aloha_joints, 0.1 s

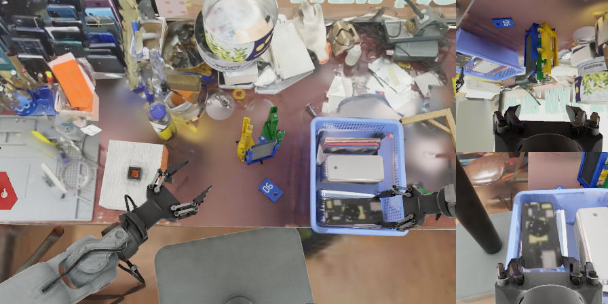R joints -1 -12 -76 96 36 21 -52, 239 -388 98, 9 62 -78, 98 -19 -4, 67. L joints -15 -13 86 -131 122 5 6, 373 43 279, 52 -77 -38, 83 56 0, 76. Camera 177 11 1228, 24 -4 -97, -18 -98 0
[-0.256, -0.232, 1.501, -2.289, 2.127, 0.085, 0.112, 0.85, -0.014, -0.201, -1.325, 1.677, 0.627, 0.370, -0.904, 0.75]

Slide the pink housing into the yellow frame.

[-0.256, -0.232, 1.501, -2.289, 2.127, 0.085, 0.112, 0.85, 0.035, -0.295, -1.220, 1.772, 0.655, 0.288, -0.999, 0.64]
